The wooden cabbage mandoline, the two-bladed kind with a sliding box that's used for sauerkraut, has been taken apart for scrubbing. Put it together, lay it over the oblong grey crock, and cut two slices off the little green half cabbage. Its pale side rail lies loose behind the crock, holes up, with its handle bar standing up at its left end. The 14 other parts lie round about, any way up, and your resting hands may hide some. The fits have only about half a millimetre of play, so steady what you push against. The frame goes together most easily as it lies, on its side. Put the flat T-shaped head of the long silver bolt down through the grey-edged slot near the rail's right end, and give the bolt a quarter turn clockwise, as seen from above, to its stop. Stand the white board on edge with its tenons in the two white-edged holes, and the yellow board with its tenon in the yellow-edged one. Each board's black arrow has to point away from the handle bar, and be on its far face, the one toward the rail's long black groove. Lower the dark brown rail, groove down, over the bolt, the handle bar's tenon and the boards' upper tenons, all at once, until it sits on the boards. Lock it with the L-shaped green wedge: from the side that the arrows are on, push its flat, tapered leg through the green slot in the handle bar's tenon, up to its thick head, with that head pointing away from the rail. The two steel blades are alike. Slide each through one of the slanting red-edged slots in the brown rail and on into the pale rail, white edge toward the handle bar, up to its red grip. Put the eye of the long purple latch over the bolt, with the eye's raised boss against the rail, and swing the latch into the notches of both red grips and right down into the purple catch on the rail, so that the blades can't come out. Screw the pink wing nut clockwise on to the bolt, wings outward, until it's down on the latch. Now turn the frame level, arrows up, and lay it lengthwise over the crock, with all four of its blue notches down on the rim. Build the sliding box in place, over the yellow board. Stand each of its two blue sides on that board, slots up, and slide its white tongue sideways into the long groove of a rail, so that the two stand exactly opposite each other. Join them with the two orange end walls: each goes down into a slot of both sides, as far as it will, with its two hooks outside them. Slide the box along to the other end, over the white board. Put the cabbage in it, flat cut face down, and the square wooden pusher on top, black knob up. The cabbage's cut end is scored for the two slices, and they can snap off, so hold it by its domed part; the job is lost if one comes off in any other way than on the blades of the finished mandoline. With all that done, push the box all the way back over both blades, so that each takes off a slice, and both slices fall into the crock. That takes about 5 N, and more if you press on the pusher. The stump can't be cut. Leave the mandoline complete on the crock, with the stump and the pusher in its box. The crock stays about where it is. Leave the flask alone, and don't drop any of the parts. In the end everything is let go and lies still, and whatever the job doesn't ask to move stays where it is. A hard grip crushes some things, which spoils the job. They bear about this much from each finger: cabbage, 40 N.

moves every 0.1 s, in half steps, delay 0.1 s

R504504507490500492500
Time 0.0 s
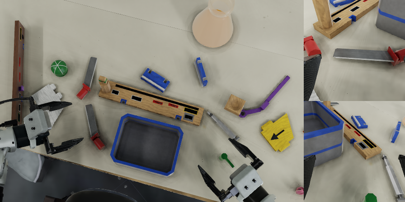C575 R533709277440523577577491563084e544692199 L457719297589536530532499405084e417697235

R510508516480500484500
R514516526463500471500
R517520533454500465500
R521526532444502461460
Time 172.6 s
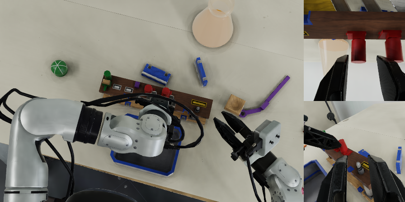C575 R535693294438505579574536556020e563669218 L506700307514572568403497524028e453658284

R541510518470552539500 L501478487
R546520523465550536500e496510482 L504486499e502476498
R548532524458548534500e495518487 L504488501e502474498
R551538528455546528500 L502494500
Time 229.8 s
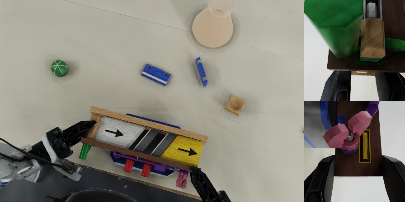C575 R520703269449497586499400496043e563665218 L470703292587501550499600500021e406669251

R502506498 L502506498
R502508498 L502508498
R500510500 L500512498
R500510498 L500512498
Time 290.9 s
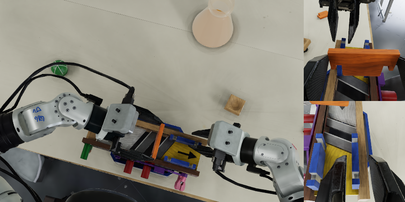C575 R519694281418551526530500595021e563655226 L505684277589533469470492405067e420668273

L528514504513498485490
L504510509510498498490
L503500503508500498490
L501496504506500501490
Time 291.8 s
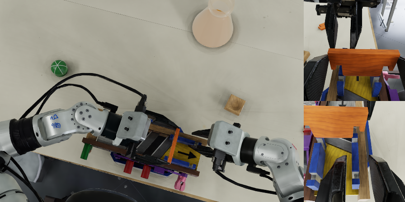C575 R519694281418551526530500595021e563655226 L511687277592526470470498405067e424676274

L500496500
hold
hold
hold
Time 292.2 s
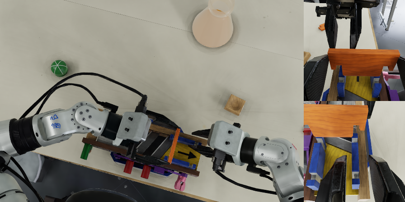C575 R519694281418551526530500595021e563655226 L511687277592527470469499405067e424676274

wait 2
L498504502
L497508503500502500490
L495512503
L495516503
L498516500
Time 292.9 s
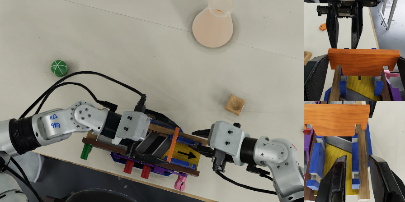C575 R519694281418551526530500595021e563655226 L511687277592527470469500405067e424676273

L500514500
L502510500
L503508497
L503508497
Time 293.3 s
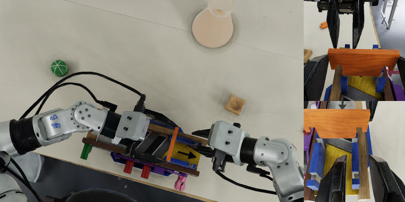C575 R519694281418551526530500595021e563655226 L510689278592527471469500405067e424677273

L505510497
L503510497
L499512496
L499510496
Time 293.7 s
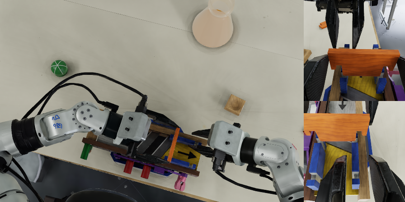C575 R519694281418551526530500595021e563655226 L511689278592527470469500405067e425677273

L500508498
L500506498
L500504498
L500504498
L500504498
L500504498
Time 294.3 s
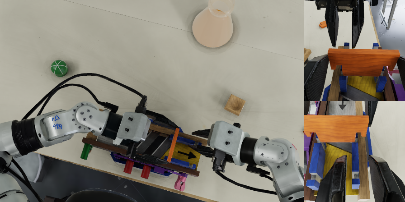C575 R519694281418551526530500595021e563655226 L511690278592527470469500405067e425678273

hold
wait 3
L500502498492502502490
L500502498484502503490
L500504500480502504490
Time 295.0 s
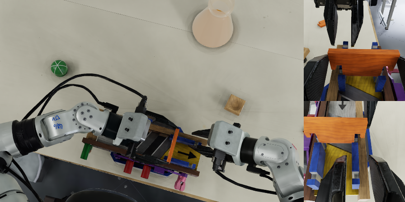C575 R519694281418551526530500595021e563655226 L511691277591527469469497405067e425678273

L500502502480500504490
L501502506490500502490
L501502506
L501502504508500498490
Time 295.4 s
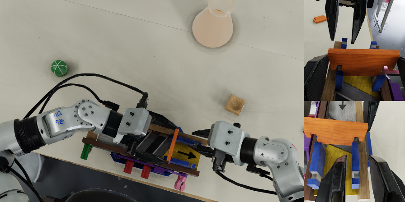C575 R519694281418551526530500595021e563655226 L511692278591526467469488406067e425678273

L500502500515500495490
L500504498517500494490
L499504494517500494490
L499502496514500497490
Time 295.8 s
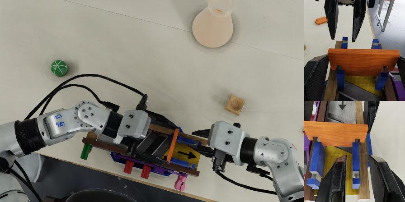C575 R519694281418551526530500595021e563655226 L511693278591525468468495405067e425679273

L500500498508500498490
hold
hold
hold
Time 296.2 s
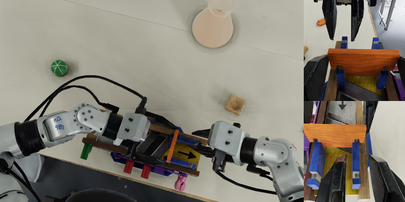C575 R519694281418551526530500595021e563655226 L511693277591526469468499405067e425680272

L498502500
L498506500
L498510500502500498490
L498514500
L498514500
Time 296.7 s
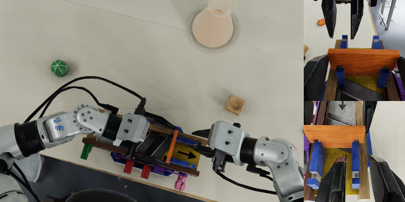C575 R519694281418551526530500595021e563655226 L510694277592525469468500405067e425680272

L500512498
L500512500
L502512500
L502510500
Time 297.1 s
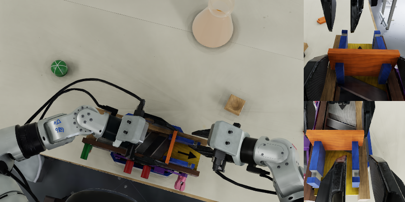C575 R519694281418551526530500595021e563655226 L510696277592525470469500405067e424681271

L500504500
hold
hold
hold
R516488501502496489500 L500502500500500500516
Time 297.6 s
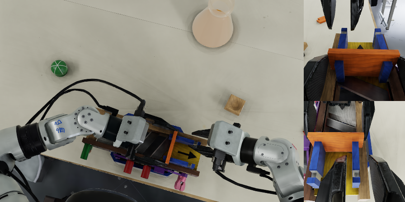C575 R519694281418551526530500595021e563655226 L510697277592525470468500405067e425682271

R535476501502492479500 L500502500500500500516
R570486503505484456500 L490498502500500500513
R595502502506478441500 L480494504
R611520503506476431540 L466488512
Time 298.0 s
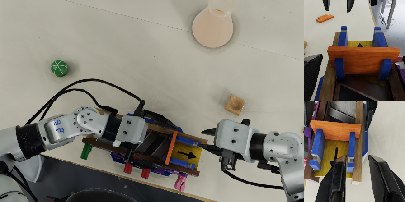C575 R527691281425563521522494597021e563653226 L509697278592526470468500405081e424681271

R613528502506476431540 L458480513
R611534503508474431540 L471484508
R613538502508474431529 L490488502
R613542502505472429516 L500490500
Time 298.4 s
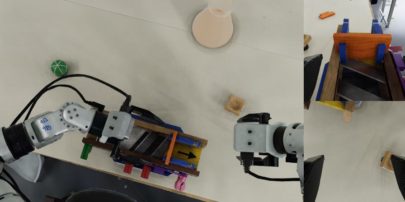C575 R546695281454587516503484599072e562653228 L503696279592526470469500405081e420679269

R613542504505472429505 L500494500
R615544504507472429500 L500494500
R618546505507472429500 L500494500
R618552505505472429500 L500496500
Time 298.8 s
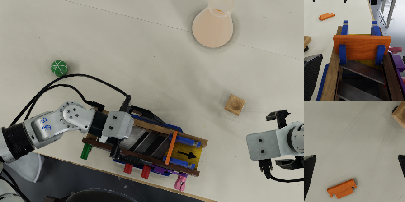C575 R566702282491598516480483596083e562654230 L503696279592525470468500405081e420679269

R617556503503472430500
R615558504504474432500
R610558505504476436500
R585552506504482452500
